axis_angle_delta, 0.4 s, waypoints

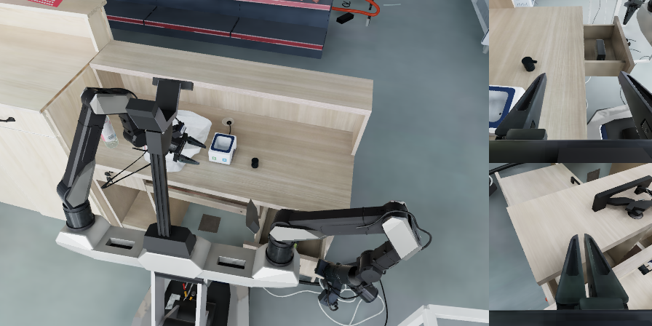R -9 -479 -33, 34 45 -83, 4 87 49, 5. L 261 -1 187, -5 -96 -28, -100 5 0, 75. Camera -519 -312 1112, 63 11 -77, 18 -98 0

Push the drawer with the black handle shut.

right position: 3.2 0.6 -3.2; rotation: 0.77 -0.21 -0.60 4.6; gripper: 0.5
left rotation: -0.64 -0.77 -0.03 0.1; gripper: 7.6
